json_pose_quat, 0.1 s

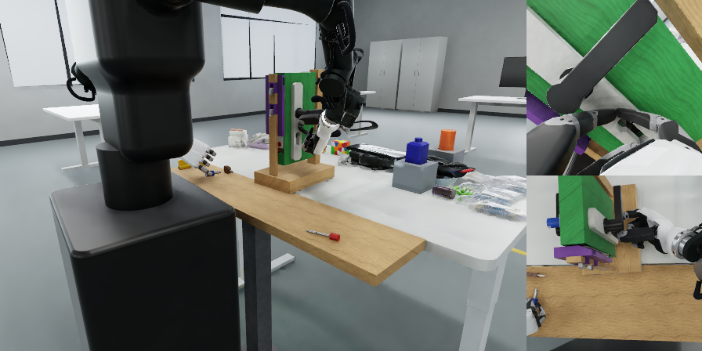R 435 -12 181, -16 99 -1, 70 11 -71, 0, tips -3 128 199, -4 148 204, -13 120 143, -34 125 145, -52 130 146. L 243 212 20, 63 -3 -78, -5 -100 0, 17, tips 11 117 205, 12 155 209, 20 120 144, 41 126 145, 59 131 145. Camera -231 -769 348, 55 78 -30, 81 -58 -1
{"right": {"position": [0.435, -0.012, 0.181], "rotation": [0.671, -0.631, -0.324, -0.216], "gripper": 0.000, "thumb": [-0.003, 0.128, 0.199], "index": [-0.004, 0.148, 0.204], "middle": [-0.013, 0.120, 0.143], "ring": [-0.034, 0.125, 0.145], "little": [-0.052, 0.130, 0.146]}, "left": {"position": [0.243, 0.212, 0.020], "rotation": [0.007, 0.943, -0.021, 0.332], "gripper": 0.017, "thumb": [0.011, 0.117, 0.205], "index": [0.012, 0.155, 0.209], "middle": [0.020, 0.120, 0.144], "ring": [0.041, 0.126, 0.145], "little": [0.059, 0.131, 0.145]}}

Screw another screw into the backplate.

{"right": {"position": [0.435, -0.012, 0.180], "thumb": [-0.003, 0.127, 0.199]}, "left": {"position": [0.251, 0.208, 0.045], "rotation": [0.003, 0.936, -0.062, 0.346], "gripper": 0.000}}
